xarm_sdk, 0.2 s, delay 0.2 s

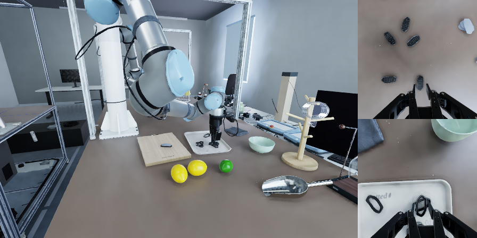R 530 -446 28, 0 -1 -100, -19 -98 1, 42. L 360 224 45, 0 0 -100, 96 -29 0, 33. Camera 49 -1247 464, 29 91 -31, 95 -31 0
right.set_servo_cartesian([529.8, -446.0, 28.1, 179.6, 0.1, -10.7])
right.set_gripper_position(410)
left.set_servo_cartesian([359.7, 224.1, 45.2, -179.9, -0.1, 73.1])
left.set_gripper_position(323)

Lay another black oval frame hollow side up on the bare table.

right.set_servo_cartesian([530.0, -444.6, 27.7, 180.1, -0.3, -10.7])
right.set_gripper_position(3)
left.set_servo_cartesian([359.7, 223.9, 45.3, -179.9, -0.1, 73.2])
left.set_gripper_position(326)
